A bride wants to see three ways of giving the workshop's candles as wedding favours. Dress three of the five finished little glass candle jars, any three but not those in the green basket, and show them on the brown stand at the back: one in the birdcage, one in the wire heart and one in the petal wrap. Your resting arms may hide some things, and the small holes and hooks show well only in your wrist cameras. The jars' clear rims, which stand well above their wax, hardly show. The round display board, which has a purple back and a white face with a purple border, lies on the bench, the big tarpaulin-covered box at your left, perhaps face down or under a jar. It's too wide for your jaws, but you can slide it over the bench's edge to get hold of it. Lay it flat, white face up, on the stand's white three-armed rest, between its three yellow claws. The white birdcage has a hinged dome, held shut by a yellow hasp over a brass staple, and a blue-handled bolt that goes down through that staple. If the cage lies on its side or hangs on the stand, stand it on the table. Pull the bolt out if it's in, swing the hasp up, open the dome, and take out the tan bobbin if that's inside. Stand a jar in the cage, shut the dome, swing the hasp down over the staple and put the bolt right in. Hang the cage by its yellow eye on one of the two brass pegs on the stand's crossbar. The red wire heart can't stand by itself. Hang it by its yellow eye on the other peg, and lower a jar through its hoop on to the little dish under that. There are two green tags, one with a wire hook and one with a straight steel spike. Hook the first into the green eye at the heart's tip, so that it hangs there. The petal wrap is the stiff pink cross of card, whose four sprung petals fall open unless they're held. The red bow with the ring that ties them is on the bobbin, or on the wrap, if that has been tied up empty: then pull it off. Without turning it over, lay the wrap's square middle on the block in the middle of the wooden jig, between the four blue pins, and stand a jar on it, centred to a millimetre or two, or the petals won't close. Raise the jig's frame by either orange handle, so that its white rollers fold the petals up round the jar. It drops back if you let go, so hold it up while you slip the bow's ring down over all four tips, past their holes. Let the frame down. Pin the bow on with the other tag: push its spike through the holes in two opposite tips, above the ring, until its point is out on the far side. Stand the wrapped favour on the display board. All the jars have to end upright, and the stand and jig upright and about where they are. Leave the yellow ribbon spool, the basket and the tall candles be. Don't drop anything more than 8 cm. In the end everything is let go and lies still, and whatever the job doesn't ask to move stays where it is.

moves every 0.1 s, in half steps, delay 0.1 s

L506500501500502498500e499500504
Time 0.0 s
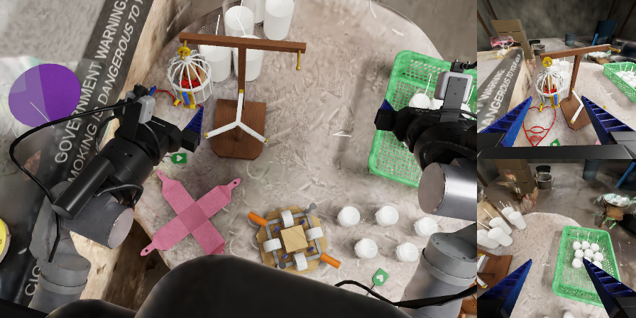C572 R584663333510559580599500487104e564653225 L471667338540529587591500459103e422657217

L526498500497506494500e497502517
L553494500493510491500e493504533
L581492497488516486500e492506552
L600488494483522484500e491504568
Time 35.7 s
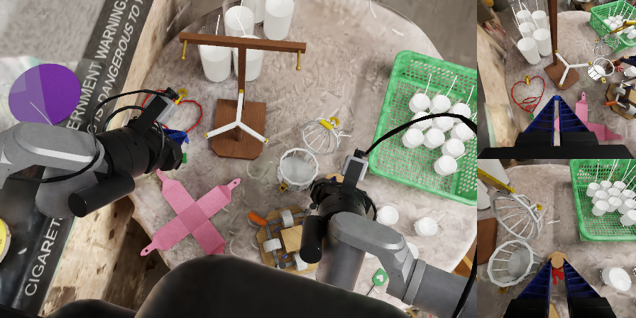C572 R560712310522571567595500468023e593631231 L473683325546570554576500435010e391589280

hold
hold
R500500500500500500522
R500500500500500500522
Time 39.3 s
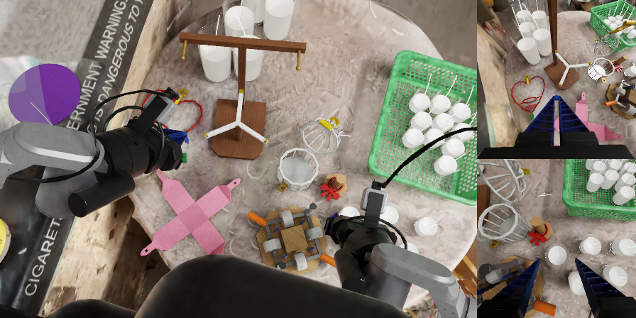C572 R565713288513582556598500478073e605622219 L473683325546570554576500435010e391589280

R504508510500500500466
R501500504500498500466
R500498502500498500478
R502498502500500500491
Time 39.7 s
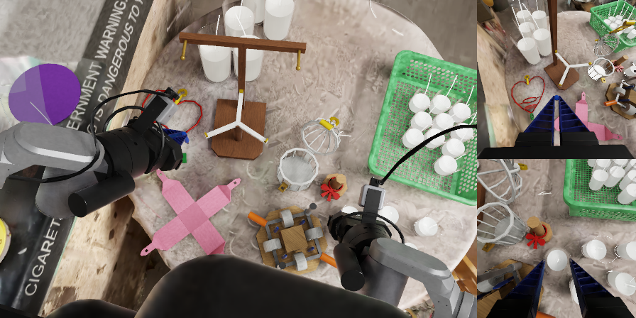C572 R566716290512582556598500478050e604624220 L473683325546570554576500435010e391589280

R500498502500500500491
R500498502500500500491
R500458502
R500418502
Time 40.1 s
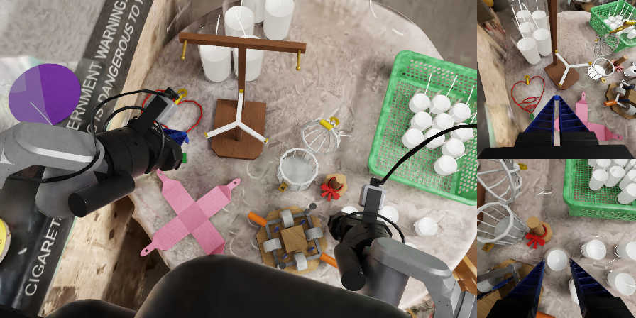C572 R566715289513582555598500478050e604623220 L473683325546570554576500435010e391589280

R497436509
R493478505e501500496
Re497510494
hold
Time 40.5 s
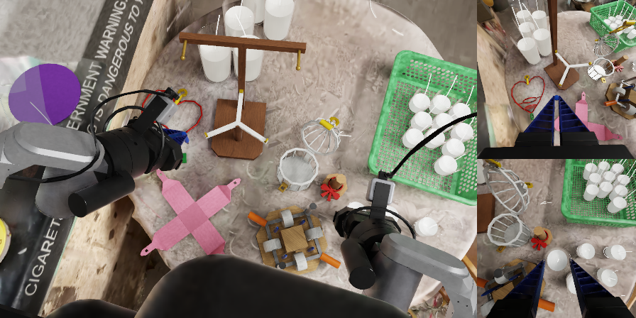C572 R566706290513582556598500478050e606618220 L473683325546570554576500435010e391589280

hold
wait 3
R484460515500486500490
R468420529500472500490
R457404551504468499490
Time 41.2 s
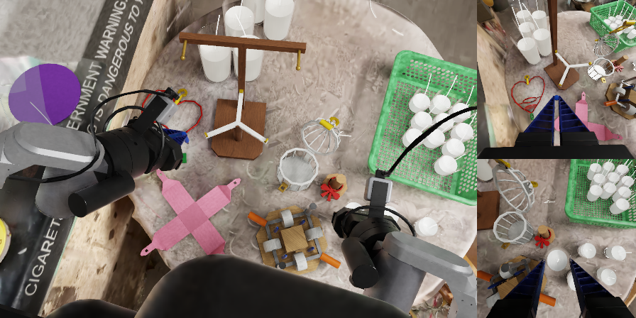C572 R564701291509583555599500485050e607616221 L473683325546570554576500435010e391589280

R452416552502468500490
R448446555502472502490
R450470558504476499490
R455486550502480500490
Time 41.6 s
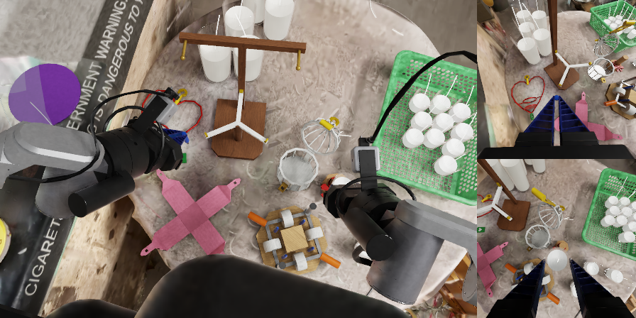C572 R553688301496582557600500507050e607609228 L473683325546570554576500435010e391589280

R457500547500480500490e477516532
R455514550500478500490e473524535
R453516550500480502490
R460528545500482500490
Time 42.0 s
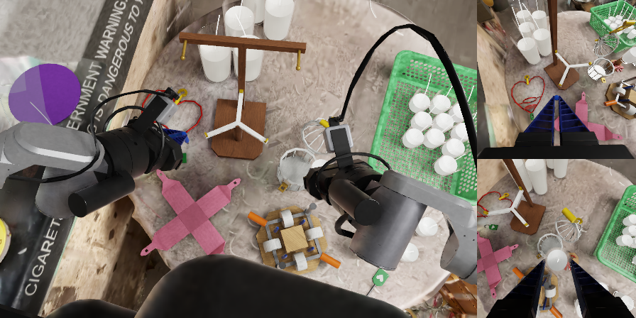C572 R543688311487582555597500523050e602612236 L473683325546570554576500435010e391589280

R464542540500480500490
R469548535500482500490
R487546522500492500490
R499546506
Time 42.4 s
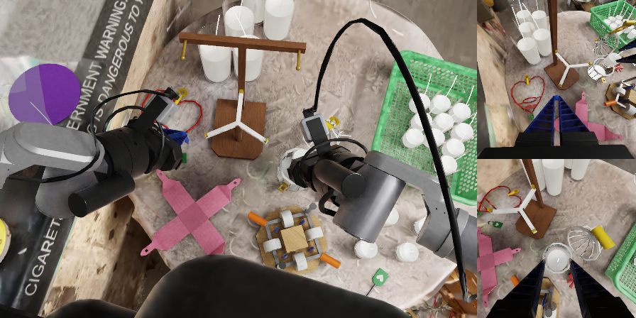C572 R536696318479582554593500536050e596616242 L473683325546570554576500435010e391589280

R506548499
R502548498
R502544500
R504538497
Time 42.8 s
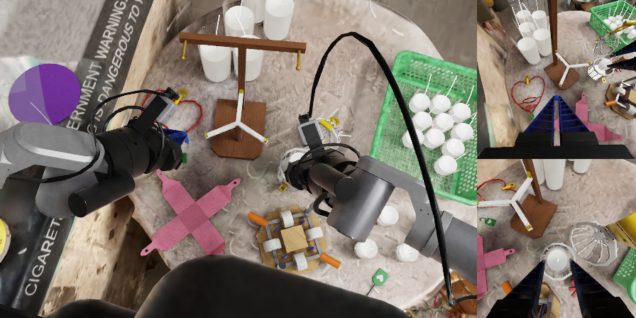C572 R535705319479582554593500537050e594620242 L473683325546570554576500435010e391589280

R504530499e491524491
R502518500e493518493
R502514500
R502514502
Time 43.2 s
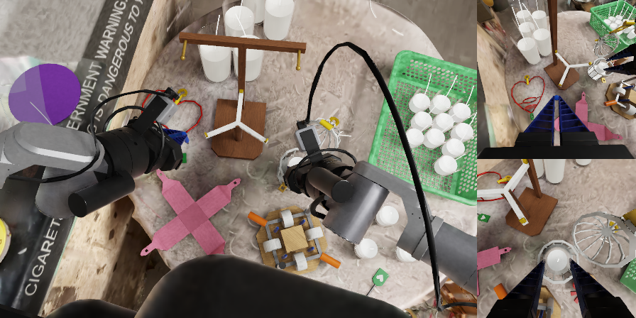C572 R536710318479582553593500537050e592624241 L473683325546570554576500435010e391589280

R502518500
R502516500
R502516500
R500516500
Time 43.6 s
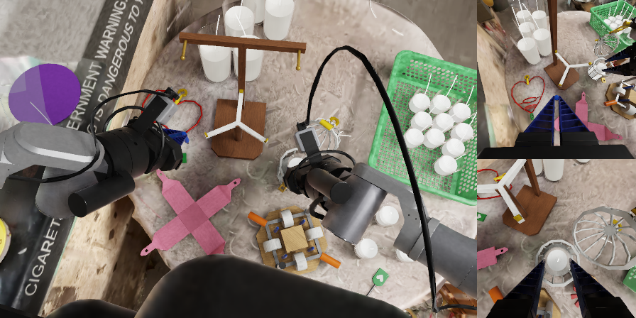C572 R536713319479582553593500536050e591625240 L473683325546570554576500435010e391589280

R502512500
R502506500
hold
hold
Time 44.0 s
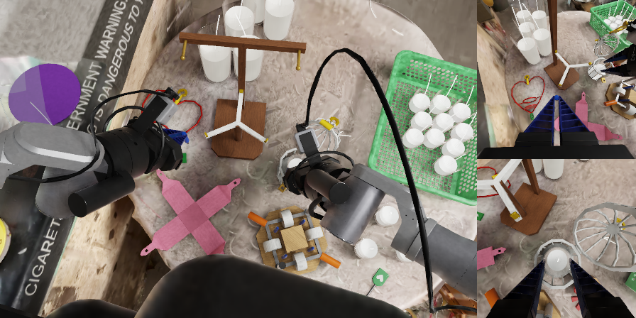C572 R536714319479582553593500536050e590626240 L473683325546570554576500435010e391589280

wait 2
R500502498500500500514
R500502498500500500509
R500500500500500500505
hold
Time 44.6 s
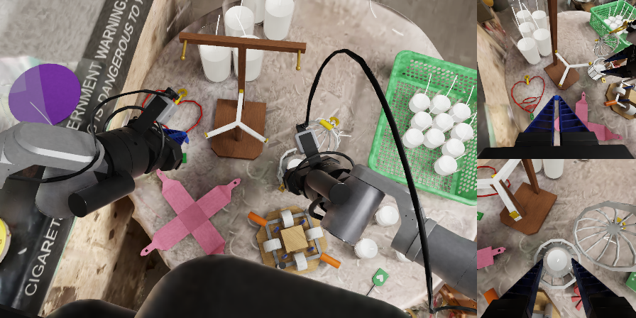C572 R536715319479582553593500536058e591626240 L473683325546570554576500435010e391589280

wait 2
R503456491
R507412483
R506402497496514501500
R501416506488528502500
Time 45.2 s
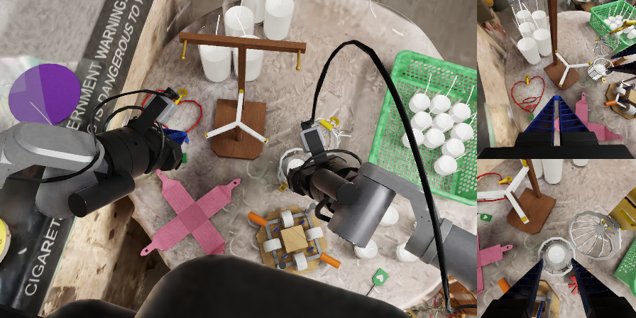C572 R537705316481583552594500534058e594621240 L473683325546570554576500435010e391589280

R500420512486532502500
R502420514488532502500
R502420514486534502500e479482532
R502420514486536502500e475482534
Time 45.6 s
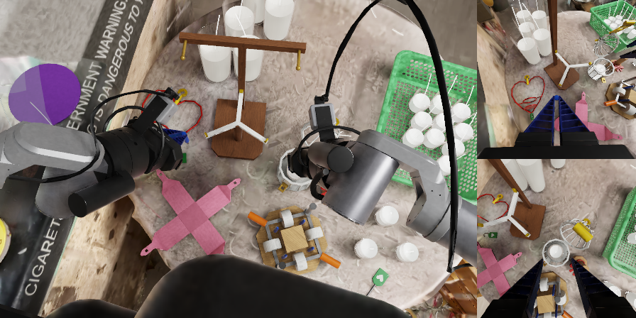C572 R538689317492588546599504510058e592615246 L473683325546570554576500435010e391589280

R504432515488532504500
R506444513490524502500
R508450511490524502500
R506450511492524501500
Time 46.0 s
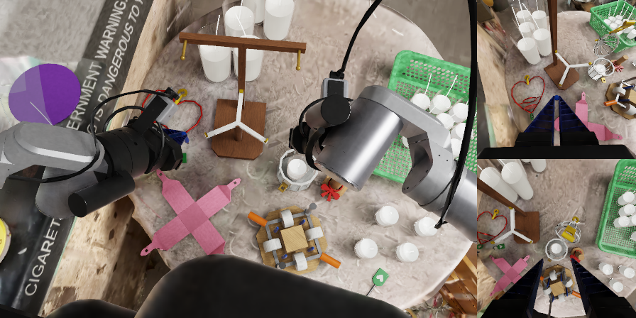C572 R539677318499593538599506488058e588610253 L473683325546570554576500435010e391589280

R511448517490528502500
R511444520486532502500
R517458528488530502492
R519474531490526502492
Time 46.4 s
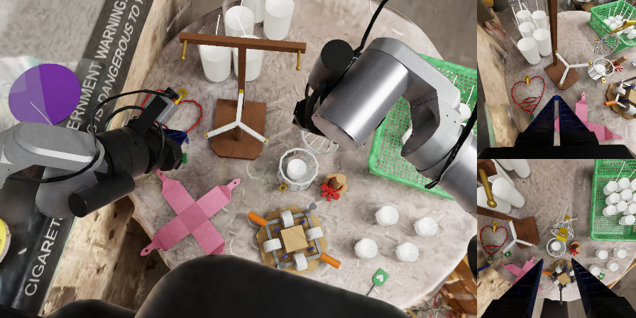C572 R541667321505596529595505468057e582605259 L473683325546570554576500435010e391589280

R523502533488528502495
R524514535490528502500
R520518527490522502500e471482519
R515518518492516501500e476484514
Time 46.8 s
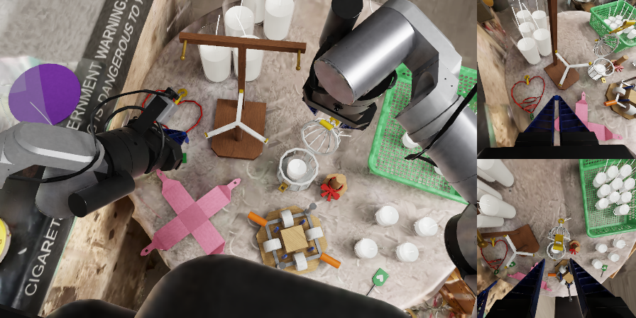C572 R545668327508598520587503451051e575603263 L473683325546570554576500435010e391589280

R514518514496514499500
R507520509496512501500
R505514507496510501500
R507512507496508501500
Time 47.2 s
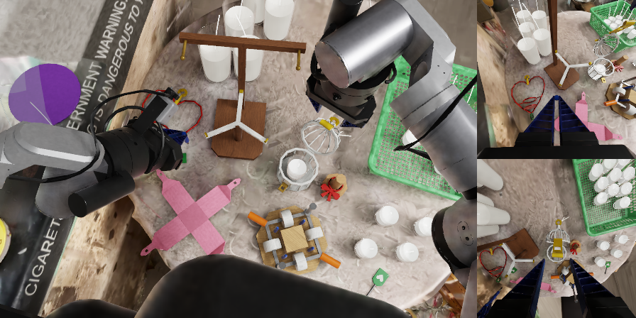C572 R546672330509598516582502443051e571601265 L473683325546570554576500435010e391589280

R505510505498506500500
R505510505498508500500
R503512506496508501500
R505508505
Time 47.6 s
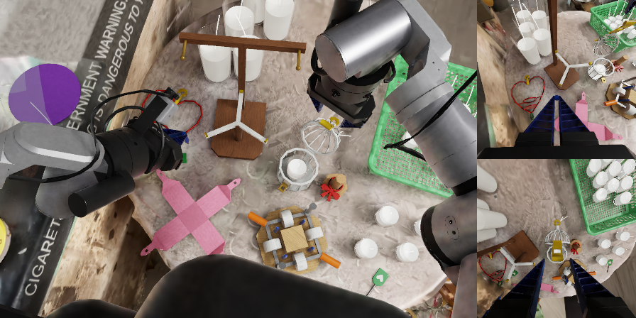C572 R547674330509599513579501439051e568602266 L473683325546570554576500435010e391589280

R503502504
hold
hold
hold
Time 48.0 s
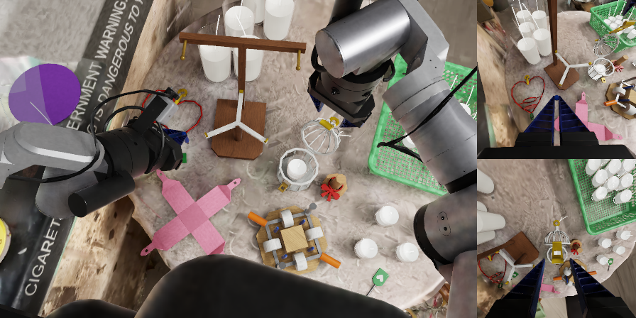C572 R548675331509599512578500437051e566602267 L473683325546570554576500435010e391589280

hold
R505526503
R507554507
R509570505
R509570505
R508542501500500498470
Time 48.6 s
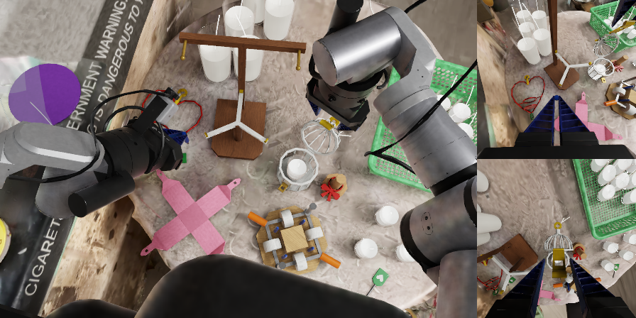C572 R548685333509599513579501438051e563606267 L473683325546570554576500435010e391589280

R506514497498500498470
R502500500500500500482
hold
hold
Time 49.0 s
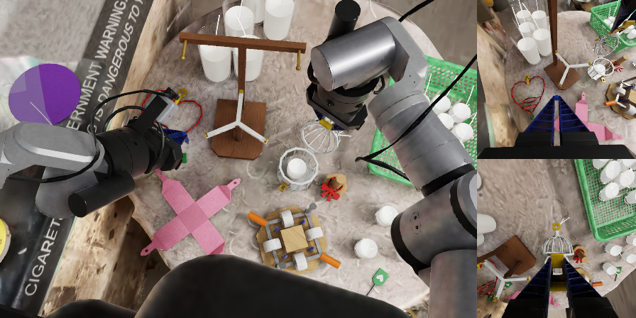C572 R549689333510599512579500438026e562607267 L473683325546570554576500435010e391589280

hold
R490494485505502495506
R480488473511502492500
R468490463513494490500
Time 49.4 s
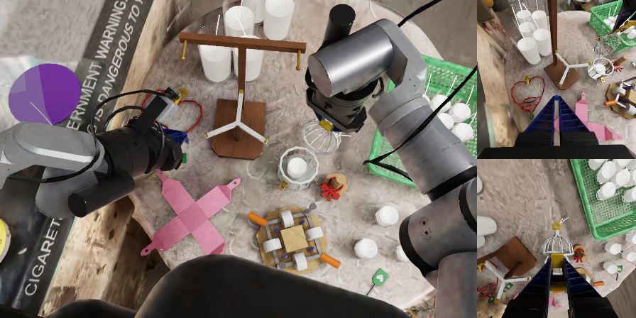C572 R548688331512598515577500436026e565608266 L473683325546570554576500435010e391589280

R465494459514494488500
R462500453516496485500
R462506451516496485500
R460514452516496487500
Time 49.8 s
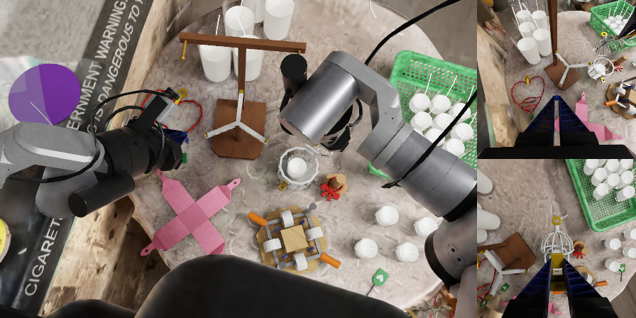C572 R542686324521594526577500437026e572611262 L473683325546570554576500435010e391589280

R462518453516498487500
R462526453516496485500
R463532455516496485500
R467540457514498488500
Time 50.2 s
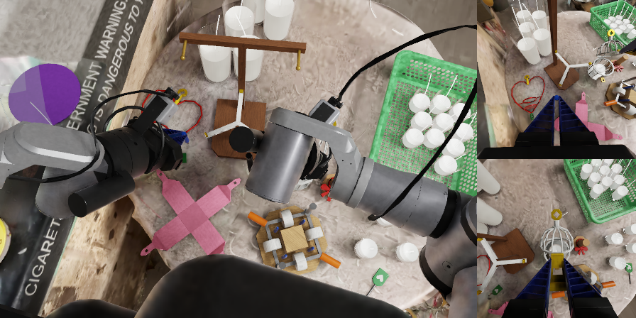C572 R535690315531587538578500437026e570616261 L473683325546570554576500435010e391589280

R471544460514498488500
R476548465514498486500
R479550471514498486500e458524501
R486548478514498488500e460520500
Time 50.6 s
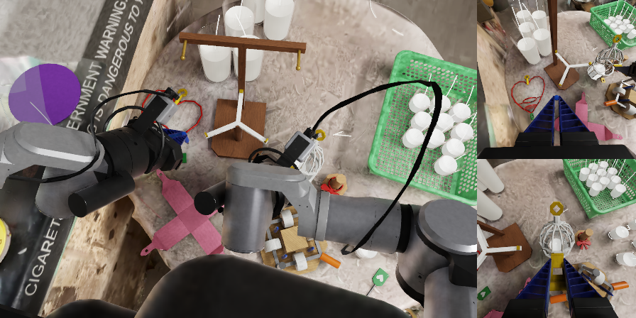C572 R529699309539579548578500437026e563623260 L473683325546570554576500435010e391589280

R492546485514498488500
R494542489510500488500
R498538490509500491500
R503528495509500493500
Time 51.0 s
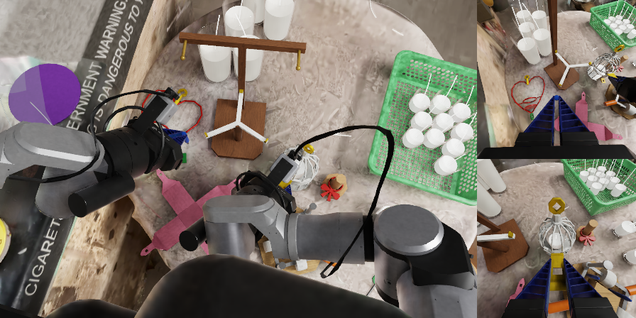C572 R527708306544571556578500438026e555628259 L473683325546570554576500435010e391589280

R504524497505500493500
R502514498502500498514
R502506498502502500514
R502502500500500500510
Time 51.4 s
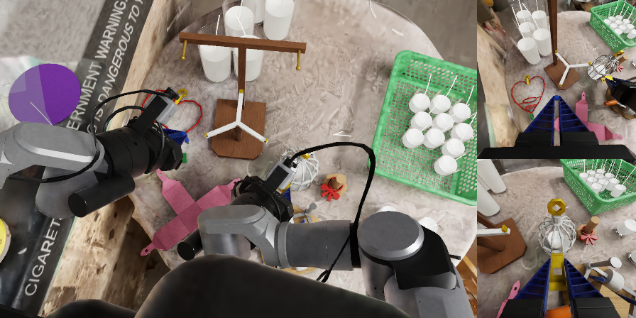C572 R527711306546567558578500438033e552631257 L473683325546570554576500435010e391589280

hold
hold
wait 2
R487466484
R475432468
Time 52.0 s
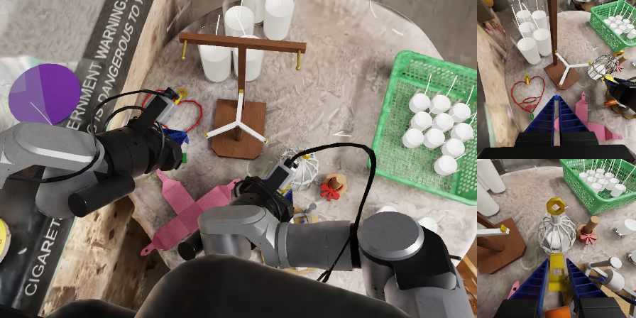C572 R527710305547567558578499438038e552630258 L473683325546570554576500435010e391589280

R474450476491500509471
R484486488482500517471e523466519
R493496497480502517483e529462518
R489492498480500517500
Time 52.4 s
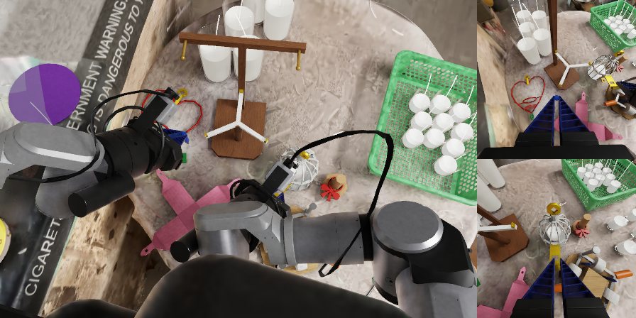C572 R524704300542575551578499438012e555626260 L473683325546570554576500435010e391589280

R489506492489500510500
R488518490
R487540484e482508499
R492550485e481510497
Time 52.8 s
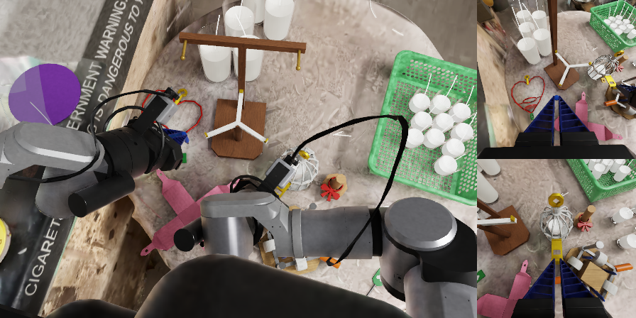C572 R521706298537581546578500438011e557625261 L473683325546570554576500435010e391589280

R497552494
R502556502
R514554510
R519552517
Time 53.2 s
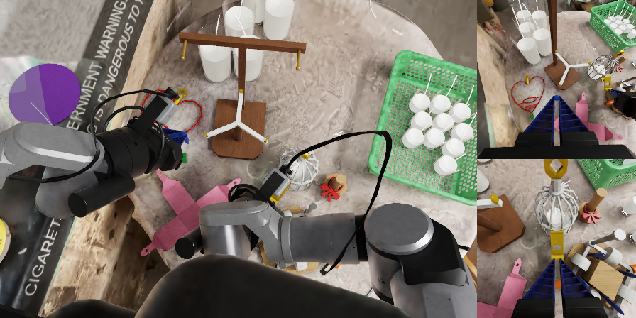C572 R520717297537581546578500438011e553628259 L473683325546570554576500435010e391589280

R524544527
R527538530
R522522523
R514510512e509512491
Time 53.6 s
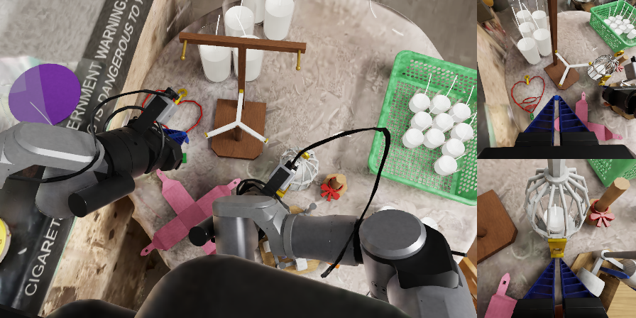C572 R525725303537581546578500438011e553630258 L473683325546570554576500435010e391589280

R509504509e509512491
R509506507
R509504509
R507504509
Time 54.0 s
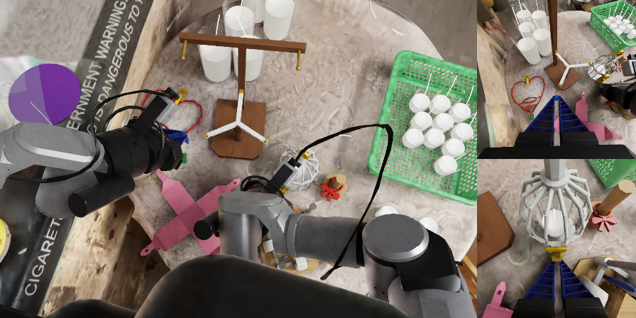C572 R526726304537581546578499438011e554632257 L473683325546570554576500435010e391589280

R505502505
R503500504
R492460487
R480420473
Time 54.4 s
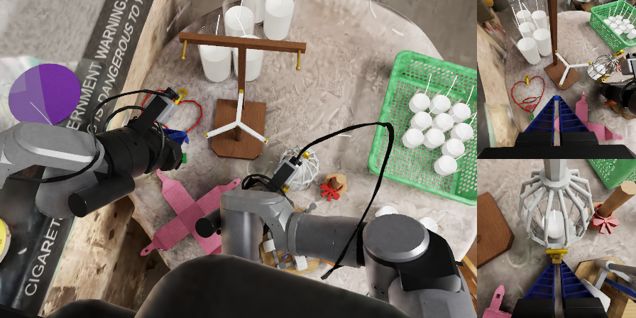C572 R527725304538581546578499438011e554631257 L473683325546570554576500435010e391589280

R477442483
R488480498
hold
Re505506495
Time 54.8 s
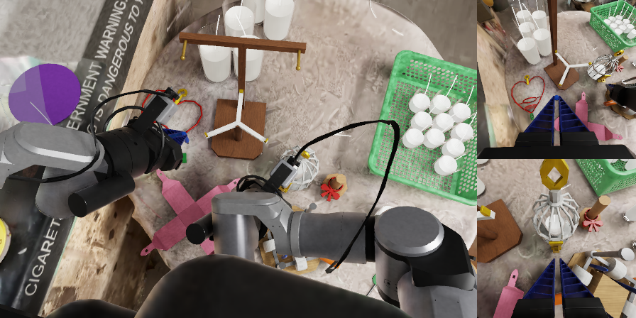C572 R524717302537581546578499438011e556628259 L473683325546570554576500435010e391589280

Re505506495
hold
hold
hold
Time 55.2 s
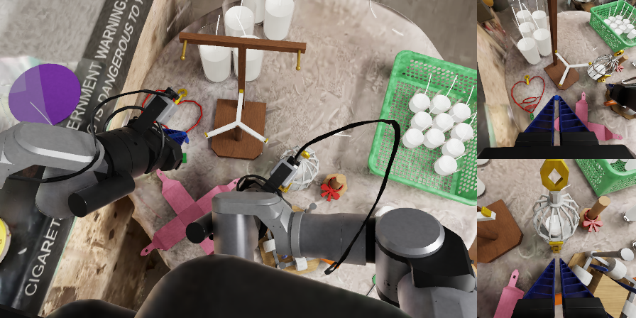C572 R524716302537581546578499438011e557628258 L473683325546570554576500435010e391589280

hold
R514474502502494500500
R529448502504490499500
R533436505506488497500
R529438504508486497500 L527510492
R535440503508486497500 L554520483
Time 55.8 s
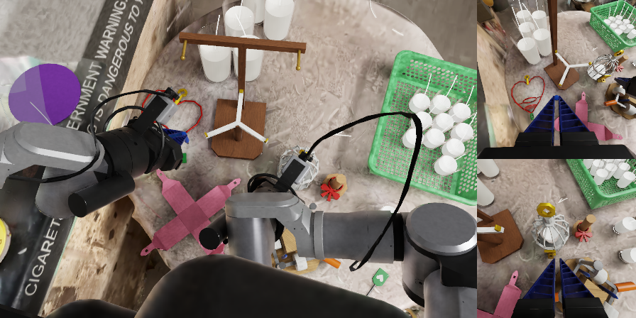C572 R530707302535579550582500443011e565623259 L473683325546570554576501435010e392590281

R535448501506488497500 L559520478498500500492
R541458502506486497500 L556520481
R551466502506486497500 L562520482
R551474502506488497500 L560518480498498500492
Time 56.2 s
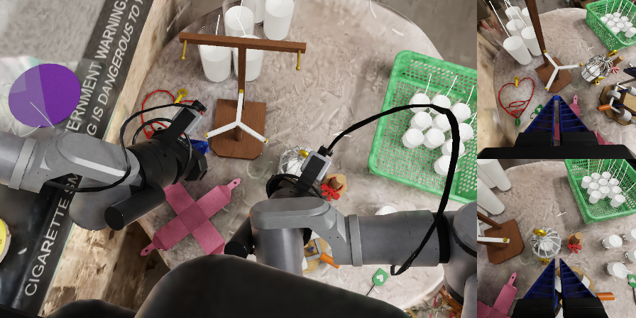C572 R539697303532576557587501450011e576616258 L485687321545571554576501435010e400598288

R553486502506488499500 L558520481
R563496502506486497500 L562520482
R565502500503488495500 L558520483
R554516498504488497500 L556520483498498500492
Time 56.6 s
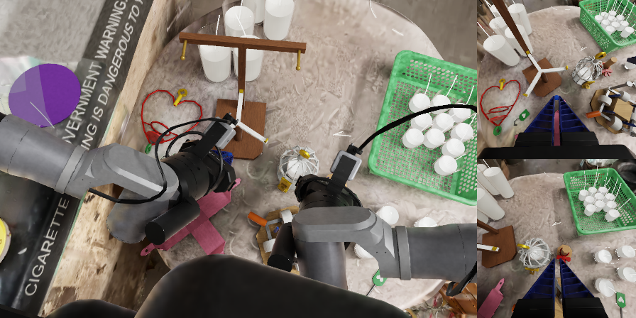C572 R551694304528572563591501458011e589610252 L498692316545572553577500436010e412606293

R555526499506488497500 L560522480
R554532494504490497500 L558518483
R550544496504490497500e534524448 L556520485500498502492
R544554499503488495500e528538445 L558522483
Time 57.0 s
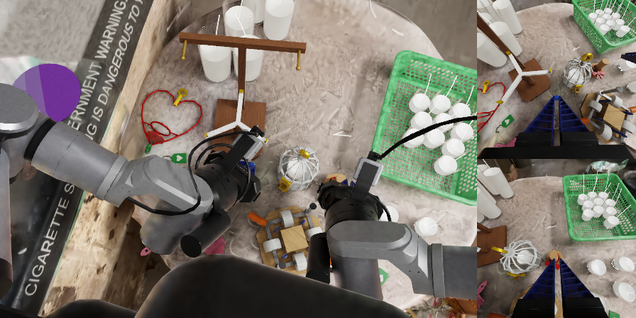C572 R562698304523569569594502467011e597609245 L510696312544572553577500436010e424614295

R542556495503490495500 L558518483
R526532498 L531510493
R522528497502498498500 L524508496498498500492
R516528501504494499500 L526510496
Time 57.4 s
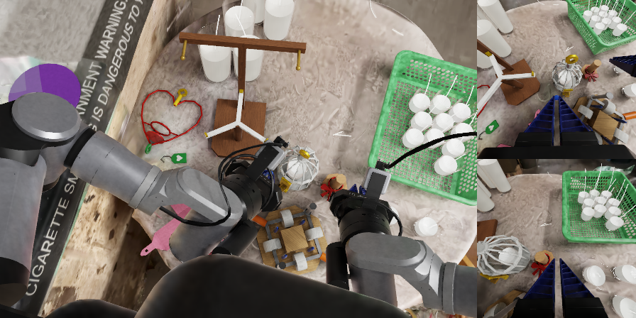C572 R568707304520567572596500472011e600614237 L519699309543573553577500437010e434619295

R517534495e507526470 L529508493e525522492
R518528497500496498500e506526471 L521506495e519520491
R512520500 L515506496
R512514500502498498500 L514504498
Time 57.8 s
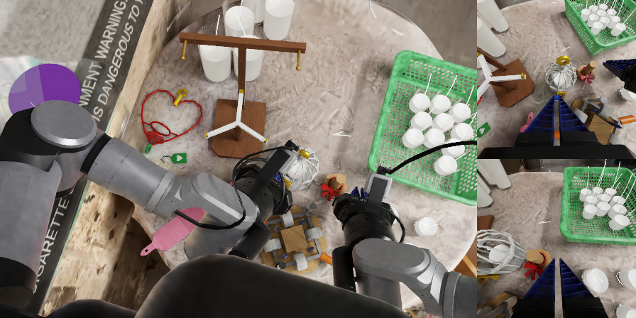C572 R571712304518566573597500476011e601618233 L524701307543573553578500437010e438622293

R508514501 L510506498
R506516499 L510504496
R506514499500498500500 L510504496
R506514499502496500500e501512484 L512504498
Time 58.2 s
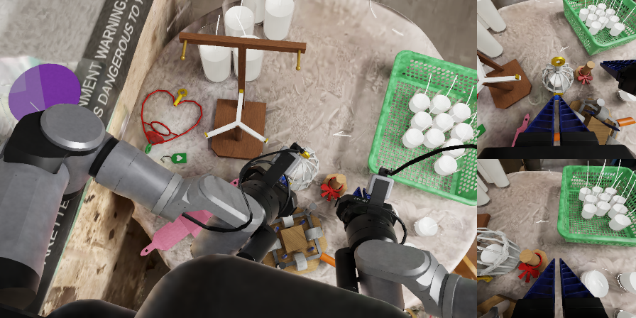C572 R572714305518565574597500477011e601619232 L526702307543573553578500437010e441623293

R508512497e501512484 L508502501
R506506497
hold
hold
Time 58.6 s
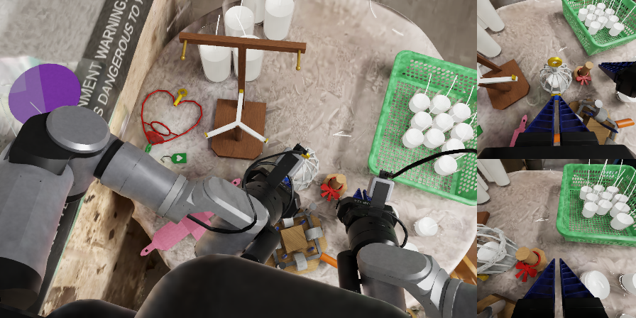C572 R573716304517564575598500478011e601621230 L528702306543573553578500437010e442624292

hold
L500506502500498502507
L500514502
L500520500
L498522500
L498520500
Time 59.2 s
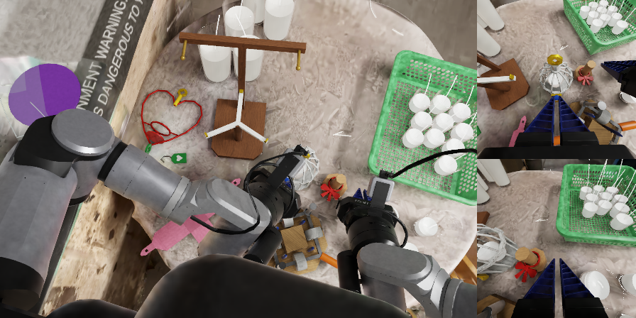C572 R573716304517564575598500478011e601621230 L528705307542573553578501438010e443625292

L498512498
L500510498
L500514498
L498516498
